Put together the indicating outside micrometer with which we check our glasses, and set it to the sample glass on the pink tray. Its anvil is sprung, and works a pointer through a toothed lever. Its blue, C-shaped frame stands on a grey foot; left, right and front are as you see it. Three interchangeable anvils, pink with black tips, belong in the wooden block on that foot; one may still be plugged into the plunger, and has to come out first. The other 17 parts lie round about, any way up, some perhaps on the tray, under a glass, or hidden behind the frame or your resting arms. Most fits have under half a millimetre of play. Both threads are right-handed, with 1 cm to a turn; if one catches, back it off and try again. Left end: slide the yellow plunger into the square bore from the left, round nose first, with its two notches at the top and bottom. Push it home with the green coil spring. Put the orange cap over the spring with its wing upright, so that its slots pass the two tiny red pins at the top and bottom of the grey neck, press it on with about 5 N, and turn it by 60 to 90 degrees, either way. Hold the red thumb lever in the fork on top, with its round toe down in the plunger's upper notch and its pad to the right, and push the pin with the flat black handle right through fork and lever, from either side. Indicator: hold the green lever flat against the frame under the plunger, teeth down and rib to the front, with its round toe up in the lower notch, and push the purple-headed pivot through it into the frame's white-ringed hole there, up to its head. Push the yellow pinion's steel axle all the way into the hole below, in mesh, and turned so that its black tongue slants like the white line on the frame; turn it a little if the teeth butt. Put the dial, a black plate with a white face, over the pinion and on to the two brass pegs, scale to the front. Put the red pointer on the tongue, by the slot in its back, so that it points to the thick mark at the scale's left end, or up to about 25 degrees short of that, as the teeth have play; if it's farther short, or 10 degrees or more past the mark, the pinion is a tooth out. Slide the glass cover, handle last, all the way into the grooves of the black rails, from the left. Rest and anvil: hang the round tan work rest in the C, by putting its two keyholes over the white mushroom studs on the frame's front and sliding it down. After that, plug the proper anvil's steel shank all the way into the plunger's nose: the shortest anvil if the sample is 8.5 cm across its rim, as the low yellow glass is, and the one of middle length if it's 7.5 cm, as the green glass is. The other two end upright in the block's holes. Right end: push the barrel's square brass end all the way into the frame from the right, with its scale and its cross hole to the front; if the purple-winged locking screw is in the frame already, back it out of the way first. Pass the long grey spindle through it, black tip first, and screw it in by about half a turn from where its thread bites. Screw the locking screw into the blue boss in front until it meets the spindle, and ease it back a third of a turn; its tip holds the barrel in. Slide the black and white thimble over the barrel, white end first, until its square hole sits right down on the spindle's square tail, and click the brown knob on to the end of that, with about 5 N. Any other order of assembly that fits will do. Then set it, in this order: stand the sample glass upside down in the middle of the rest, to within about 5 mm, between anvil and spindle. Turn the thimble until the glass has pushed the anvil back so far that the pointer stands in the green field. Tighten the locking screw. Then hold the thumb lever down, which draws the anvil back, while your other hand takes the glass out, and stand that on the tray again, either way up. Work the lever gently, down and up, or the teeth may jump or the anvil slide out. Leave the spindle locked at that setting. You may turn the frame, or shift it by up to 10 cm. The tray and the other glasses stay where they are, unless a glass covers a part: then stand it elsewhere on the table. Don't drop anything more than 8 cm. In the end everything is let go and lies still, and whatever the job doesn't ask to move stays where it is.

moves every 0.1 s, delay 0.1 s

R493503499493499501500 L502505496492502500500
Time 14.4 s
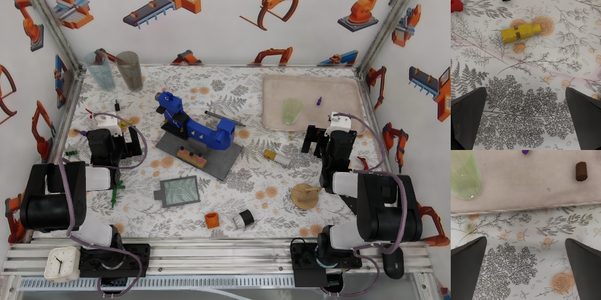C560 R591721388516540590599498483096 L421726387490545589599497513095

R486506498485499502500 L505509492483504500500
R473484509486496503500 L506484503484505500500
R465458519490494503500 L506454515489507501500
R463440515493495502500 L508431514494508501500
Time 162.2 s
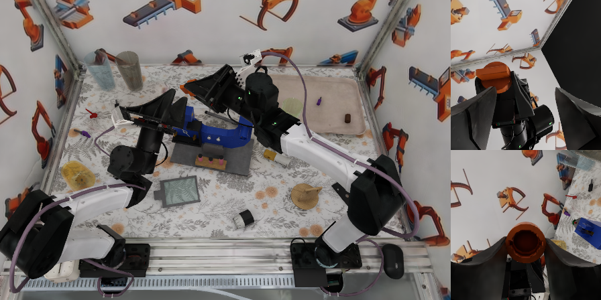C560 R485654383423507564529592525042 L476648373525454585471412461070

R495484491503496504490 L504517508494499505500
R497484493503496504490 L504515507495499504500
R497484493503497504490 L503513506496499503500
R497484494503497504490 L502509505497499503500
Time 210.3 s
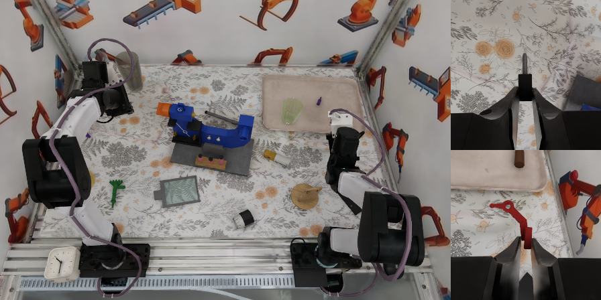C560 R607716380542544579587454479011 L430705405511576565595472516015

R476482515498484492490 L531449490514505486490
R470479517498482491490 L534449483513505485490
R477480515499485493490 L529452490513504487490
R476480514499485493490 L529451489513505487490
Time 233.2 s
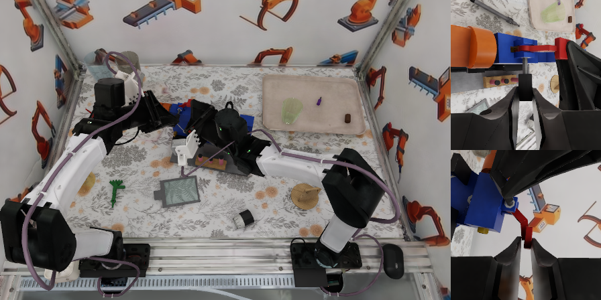C560 R484675387426517565482402506011 L471680378563547561568428485015

L500500503
L500500503
L500500503
L500500503
R500498500 L500500502
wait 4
L500500503
L500499505
L501499508
L501499509
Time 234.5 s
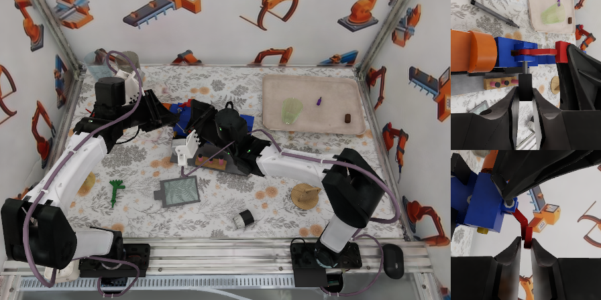C560 R483675387426517565482402506011 L472680379563547562568428485015

L501499507
L500498507502499500490
L499498509
L499497511503498501490
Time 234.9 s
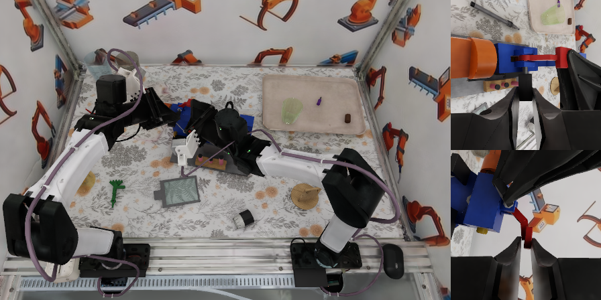C560 R483675387426517565483402506011 L472680381563547561568428485015

L499497513503498501490
L499497511503498501490
L499497511503498501490
L499497511503498500490
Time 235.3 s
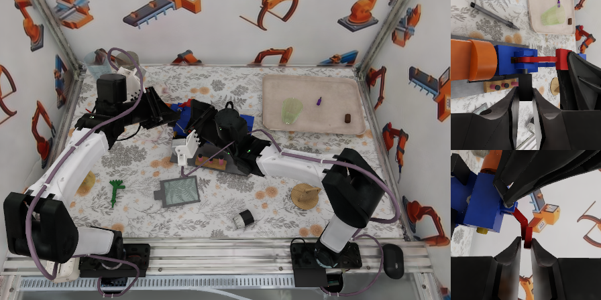C560 R483675387426517565483402506011 L472680381563547561568428485015

L499497511503498500490
L499497511503498500490
L499497511503498500490
L499497511503498501490
L499497511503498500490
L499497511503498500490
L499497511503498500490
L499497511504498500490
L499497510504498500490
L498497508503498500490
L498497506502498500490
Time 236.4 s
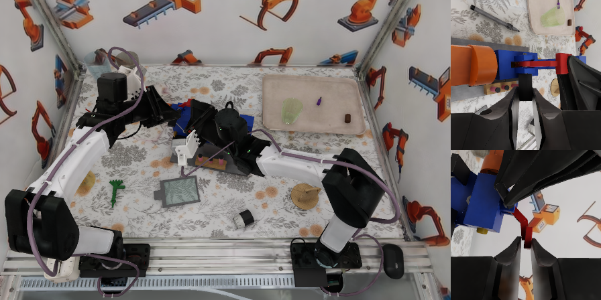C560 R483675387426517565483402506011 L472680382564547561568428484015

L499497505
L499497505
L498497504
L499497504
L499497504
L499497504
L499497504
L499497504
L499497504
L499497504
R500500500500500500514 L499498502501499500490
R500500500500500500511 L500499500500500500490
R500500500500500500509 L500499501500500500514
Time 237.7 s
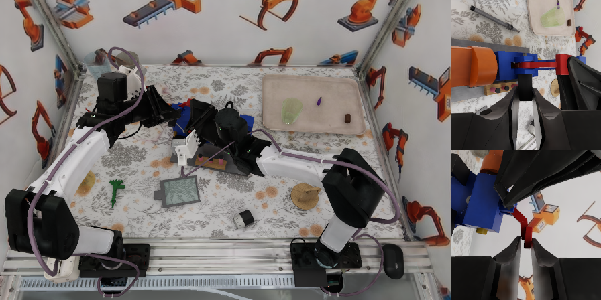C560 R483674387426516565483402505017 L472680383564546562568428484015

R500503500 L500499501500500500511
R500505499 L500500501500500500509
R500505499 L501503491497502499500
R500505500 L502506487494502499500
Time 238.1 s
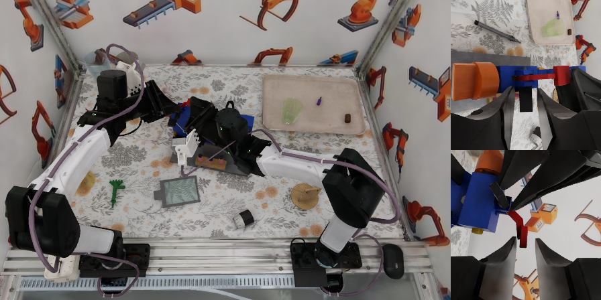C560 R483673387426515565484401505022 L472678387561543566569430482026

R500505499 L502509485493503500500
R500504499 L502510483492503500500
R500505500 L502510483492503500500
R500504500 L502510484492503500500
R500504499 L502510484492503500500
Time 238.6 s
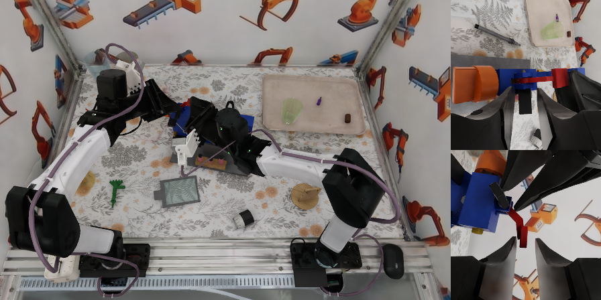C560 R483673387426515565484401505022 L472678387561543566569430482026

R500504500 L502508486493503500500
R500504500 L501505488495502500500
R500503500 L501503492497501500500
R500502500 L500500495
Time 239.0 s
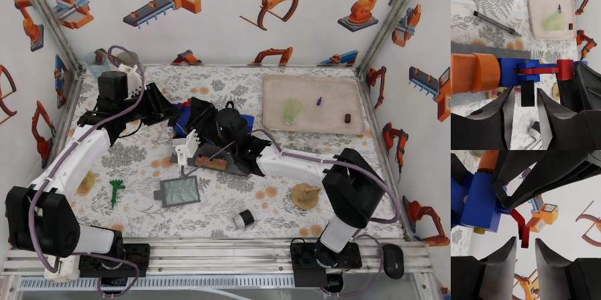C560 R483674387426516565483402505022 L472680384562546563568429485026

L500500498
hold
hold
hold
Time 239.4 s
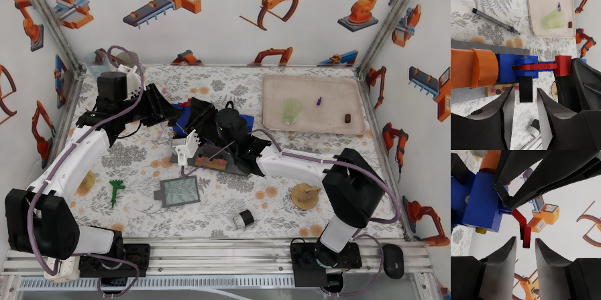C560 R484674387426517565483402506022 L472679383563547562568428485026

R502500499 L499501497500501500500
R503500497 L498501494499501500500
R509499492 L493499487498502500500
R515499487 L488498482497502501500
R523497482497500498507 L481499481492496501538
R528495480495499497507 L478502482487491501538
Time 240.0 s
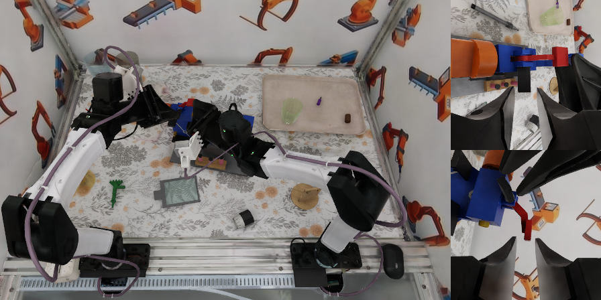C560 R486674385426517565483402506023 L470678380563547562568428485033

R532489482494500497505 L480505486484488501523
R535487485494500497500 L481505491483485501500
R531491487493500497500 L484501497485485501500
R529494486492500497500 L484498499487484502500
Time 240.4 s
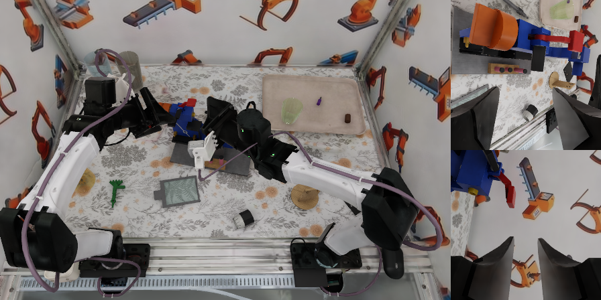C560 R497665380427517566483402507028 L465680375558556559569427501064

R528495485492500497500 L484498500487484502500
R530493484492500498500 L484499499487484502500
R521496488494499499500 L487500501490487502500
R521495487494500500500 L486501500489486503500
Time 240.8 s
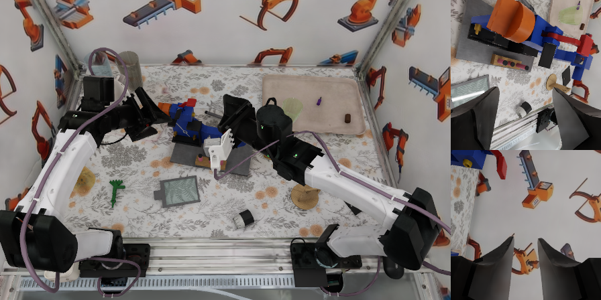C560 R508658377429520567482402510028 L463679373552563558568429517064

R523495485493500500500 L485501499488485503500
R530491482493501501500 L484501499487484504500
R523490486495501502500 L487502500490487503500
R524491486494502504500 L485504499489486504500
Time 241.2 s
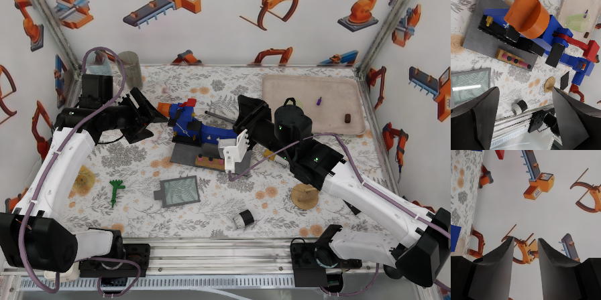C560 R517654372430521568483402513028 L460679372545569557567432530064

R526495487492503505500 L484506498488485505500
R533493487490505507500 L483505497487483505500
R537487491491507511500 L481506496487481506500
R537486496490509513500 L480509495485480507500
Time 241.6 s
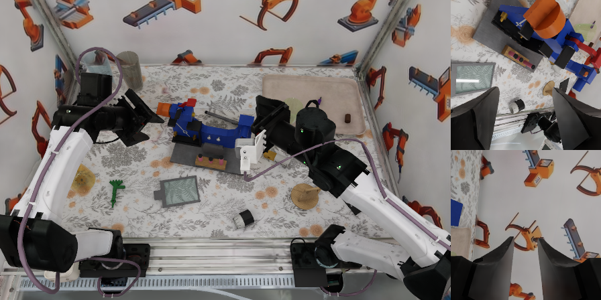C560 R527650369433520572489402518028 L457679370537575555564437543064

R528489500491508512500 L481509496487482507500
R525490508491510514500 L480512495486481508500
R525490514490512516500 L480517494485479509500
R527492523489515518500 L479521493483477510500
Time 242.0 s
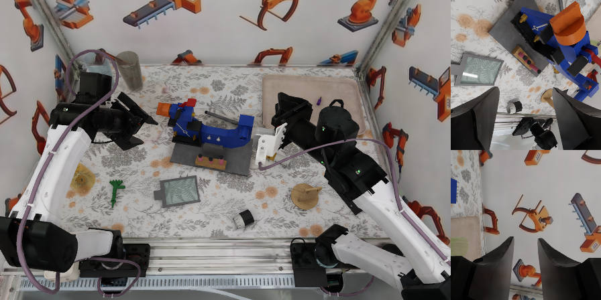C560 R541647371442519579505404526028 L452681367524583550558446561064

R525493528489516519500 L478524493483476510500
R520499532489516519500 L477527494484475511500
R519502535489516520500 L477530494484475512500
R521500535492517521500 L477535494484475513500
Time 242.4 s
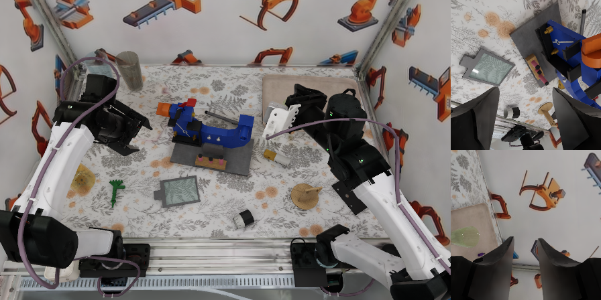C560 R549649379454522586524410536028 L448686365509590543547458578064

R525496536494518521500 L477542492482475513500
R527495536496518522500 L475547490483475515500
R529494537497519522500 L474549490483475516500
R530495536499519522500 L472549487485475519500
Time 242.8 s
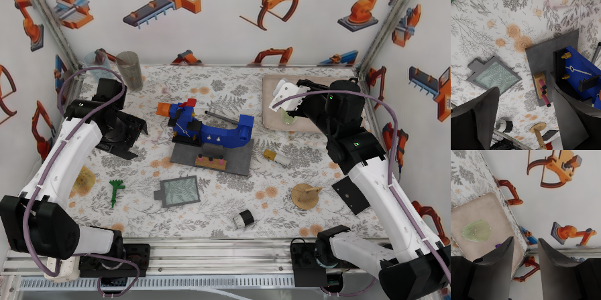C560 R558653388465525590543419539028 L444695365495594533533470590064

R531495535499519522500 L470548486487475521500
R533495534501519522500 L468545482489477523500
R535494534503520523500 L466542482491478525500
R523491525504514517500 L472529488494484520500
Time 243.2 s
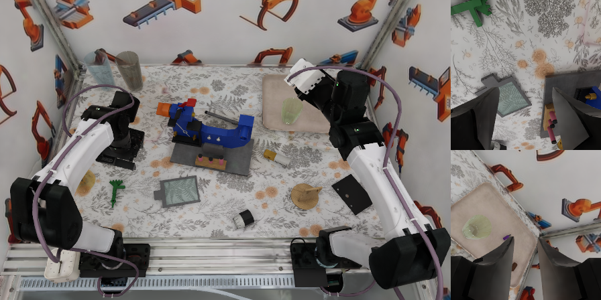C560 R568657396479526594564431533028 L438709360477596518517486598064

R524493525505514517500 L471526489495485521500
R526495527506515517500 L469525488497485523500
R524494525506514515500 L472523488496488521500
R526501527505515515500 L471525482495489523500
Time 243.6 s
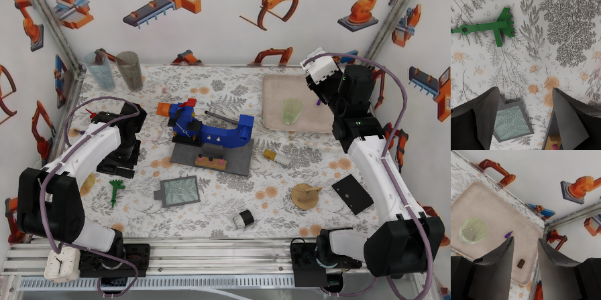C560 R577660402489525596578441524028 L433716357461592509504492600064

R526503528505515516500 L469525479496490525500
R524503526505514514500 L471524479495492524500
R524510528505514514500 L476516485496495519500
R523512530505514513500 L482507493498497514500
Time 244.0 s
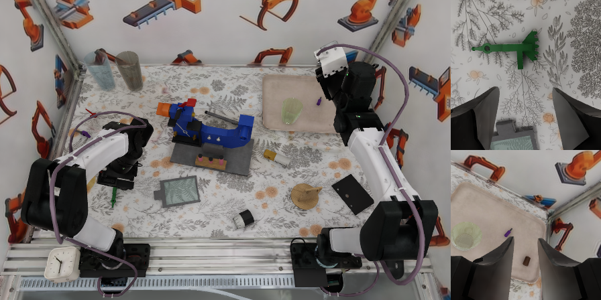C560 R584664408499525597587452513028 L428724351448585501496496600064

R525518533504515514500 L486503495498499512500
R524525534503515514500 L488503494497500510500
R521525535504515514500 L488503493496501510500
R519522535506515513500 L488503493495501509500
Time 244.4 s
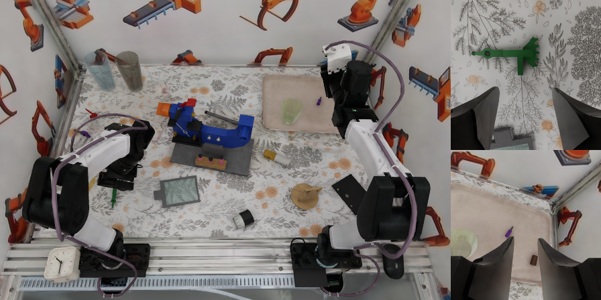C560 R590674415509528596593462503028 L427724351445583501494494600064

R515512530507512510500 L489503493495501509500
R514511530508512510500 L489503493495501509500
R513512532509512510500 L490502493496501508500
R513518535509513510500 L492500494497501506500
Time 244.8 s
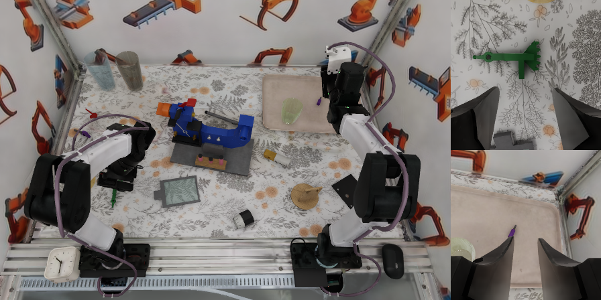C560 R594684421516530594596471493028 L425725350442581500494496600064

R511515528507511508500 L494498495498501504500
R510518525507511508500 L496499496498501502500
R508518524509511508500 L498499495497500501500
R508525527509512509500 L499500495
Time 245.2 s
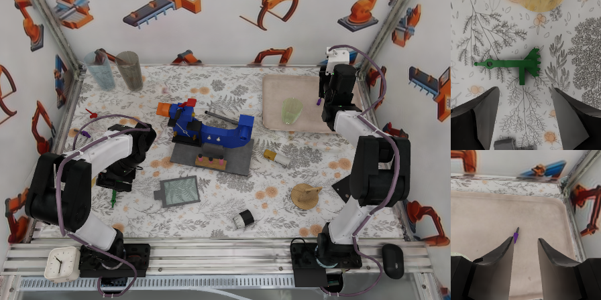C560 R596694427522531592596478485028 L424725350439579501495496600064

R506524523508510508500 L500500496
R505526520508510508500
R504526519509510508500
R503531519509511508500
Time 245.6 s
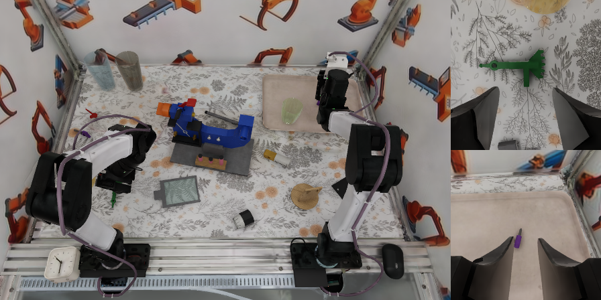C560 R598705432528531591596486475028 L423725349438578499495498600064

R502531515507510507500
R502528512506509507500
R500522510507508506500 L501500502
R499520509507507505500 L501500501
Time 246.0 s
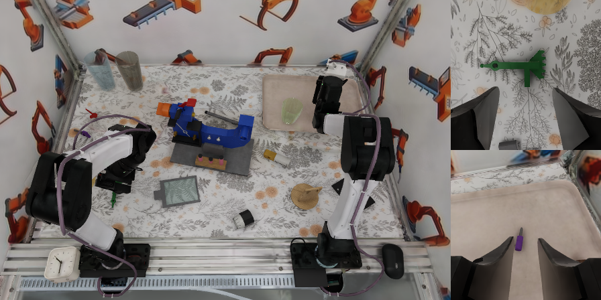C560 R599714434533531589594491468028 L423725349438578498495498600064

R498521508506506505500 L501500502
R497520506505505504500
R496518505504505504500
R496517505504504503500 L501499501
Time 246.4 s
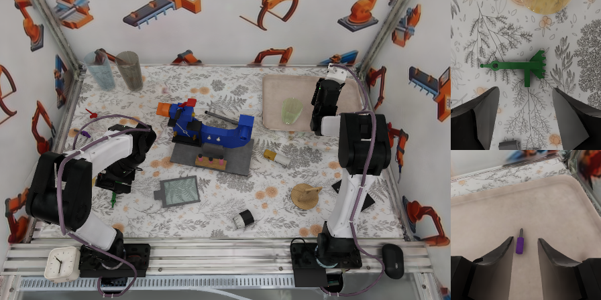C560 R600718435536530588593496463028 L423725349438578498495498600064

R495518504503504503500 L501499502
R494519504503503502500 L501499502
R494519504502503502500 L501499501
R494517503502502502500
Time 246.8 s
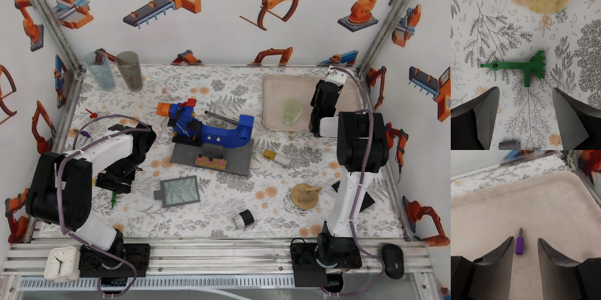C560 R601721436538529588592498460028 L423725349438578498495498600064

R494514503502502502500
R494511503502502501500
R494510503
R494511502
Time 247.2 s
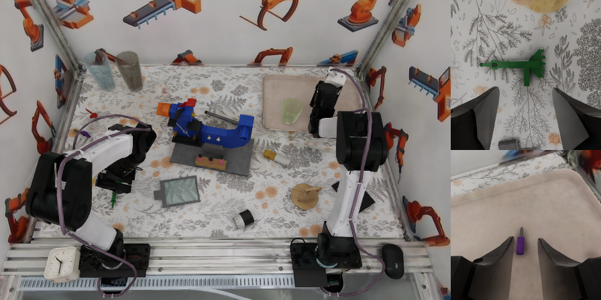C560 R601722436539529588591499460028 L424725349438579498495498600064

R494511502
R495510502
R497504502
R500499502
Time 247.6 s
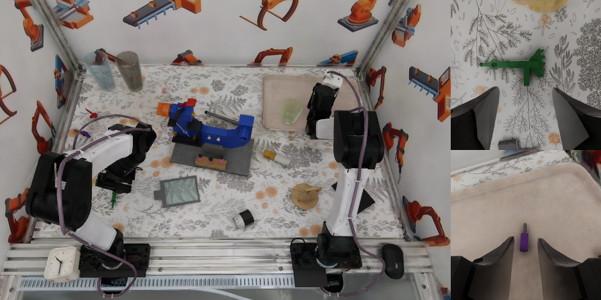C560 R599726436539529587591500459028 L424725349438579498495498600064

R501497501
R501498501
hold
hold
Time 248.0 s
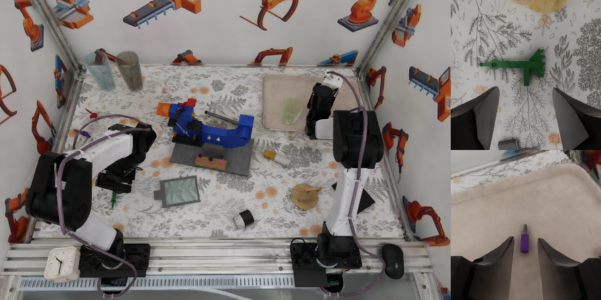C560 R599725436540528587591500458028 L424725349438579498495498600064

hold
L501504505503501500460
L502508509505501499460
L501514509507501499468
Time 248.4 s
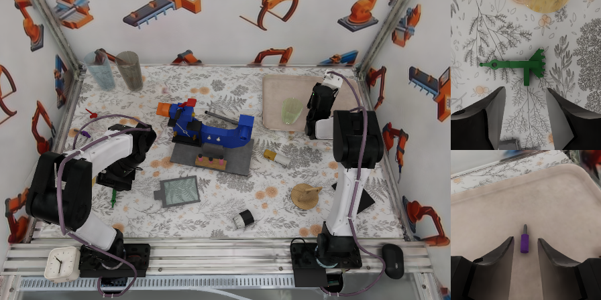C560 R599725436540528587591500458028 L424725349439579499495498600036

L501520509507500499491
L500518505505501499495
L499517503503501500500
L499516501
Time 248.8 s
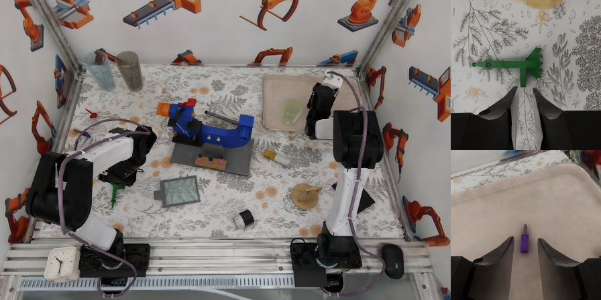C560 R599725436540528587591500458028 L424728350439579502495494600016

L498516498500501501500
L498516499
L499517500498501501500
L499518500497501501500
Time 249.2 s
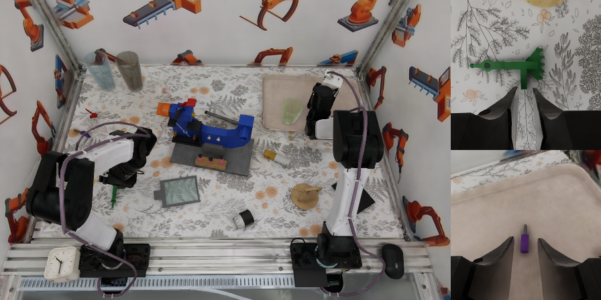C560 R599725436540528587591500458028 L424730349439579502495494600016

L499518499497501501500
L499516499497501501500
L499514499
L499512499
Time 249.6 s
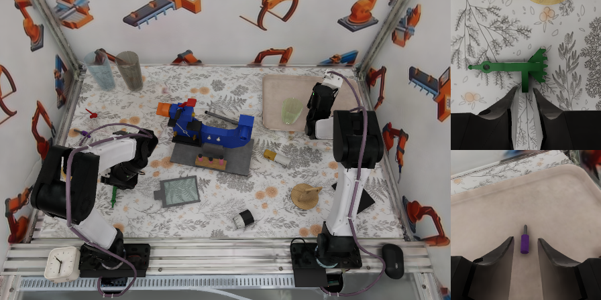C560 R599725436540528587591500458028 L424733349438579499495498600016

L499510500
L499509500
L499509500
L499508499
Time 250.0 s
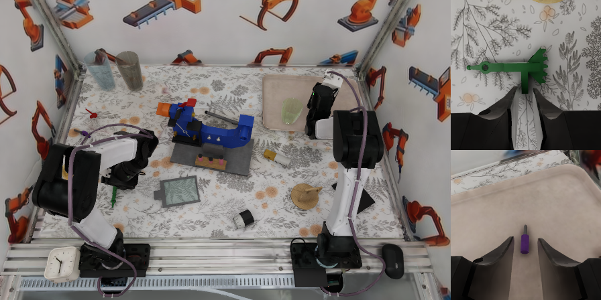C560 R599725436540528587591500458028 L424734349438579499495498600016

L499505499
L499502500
hold
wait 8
L499502500501500500483
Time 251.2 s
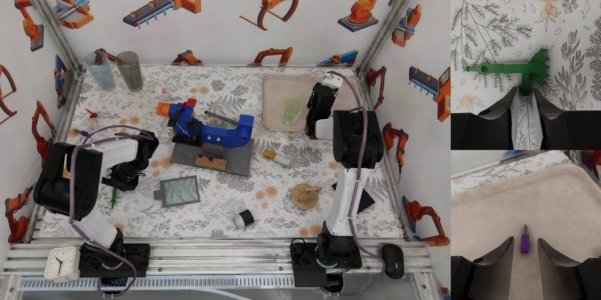C560 R599725436540528587591500458028 L424735349438579499496498600016

L499502500501500500483
L499502499500500500493
L499502498500500500493
L499502498500500500493
L499502498
L499502498
L499502498
L499502498
L499502498
L499502498
L499502498
L499502498
L499502498
L499502498
L499502498
L499502498
L499502498
R500500502502501501500 L499502498
R501500503504502501500 L499502498
R500507503505502501500 L499502498
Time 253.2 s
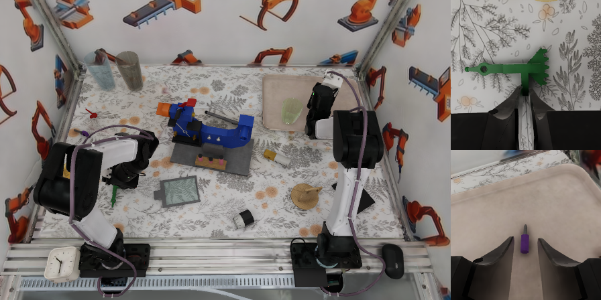C560 R599725436540528587591500458028 L424735350438579499497498600007

R501512503506503501500 L499502498
R500513502505503500500 L499502498
R500509502504502500500 L499502498
R499504501503502500500 L499502498
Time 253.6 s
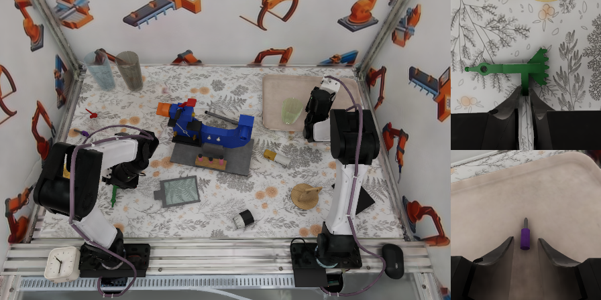C560 R599732437540529587591500458028 L424735350438579499497498600007

R499498502504502500500 L499502498
R499498502504502500500 L499502498
R500500502503502500500 L499502498
R500502502503502500500 L499502498
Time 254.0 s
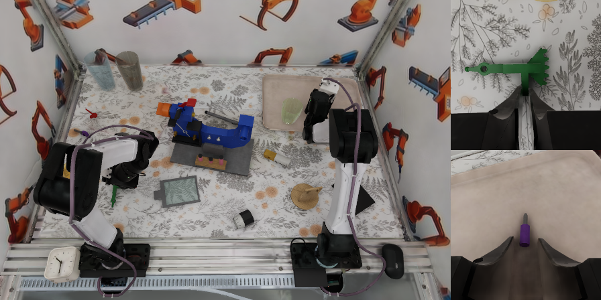C560 R599734436540530587591500458028 L424735350438579500497498600007

R499503502503502500500 L499502498
R499503502502502500500 L499502498
R500503501 L499502498
R500503499 L499502498
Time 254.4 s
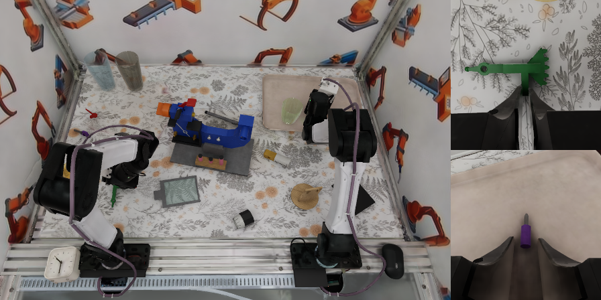C560 R599735437540529587591500458028 L424735350438579500497498600007

R499503498 L499502498
R499503498 L499502498
R499503498 L499502498
R499503498 L499502498
R500503498 L499502498
R500503498 L499502498
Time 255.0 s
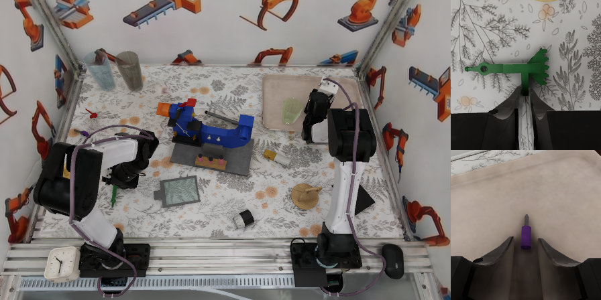C560 R599735437541528587590500457028 L424735350438579500497498600007

R500503498 L499502498
R500503498 L499502498
R499503498 L499502498
R499503498 L499502498
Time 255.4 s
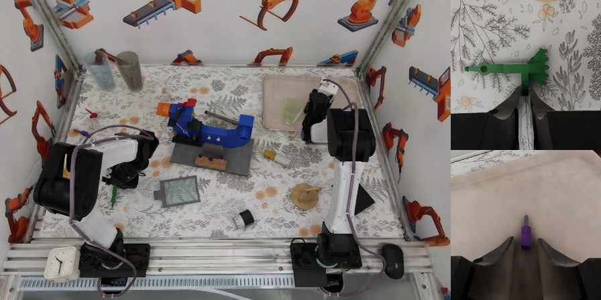C560 R599735437542528587590501456028 L424735350438579500497498600007

R499503498 L499502498
R500503498499500500472 L499502498
R500503498499500500472 L499502498
R499503498499500500487 L499502498
R499503498499500500491 L499502498
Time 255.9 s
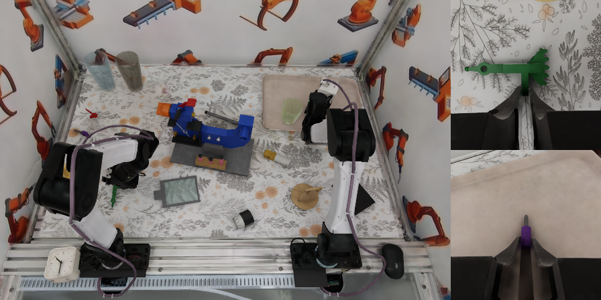C560 R599735437542527587590501456011 L424735350438579500497498600007

R499503498499500500491 L499502498
R500503498499500500491 L499502498
R500503498 L499502498
R500503498 L499502498
R500503499 L499502498
R500503499 L499502498
R500503499 L499502498
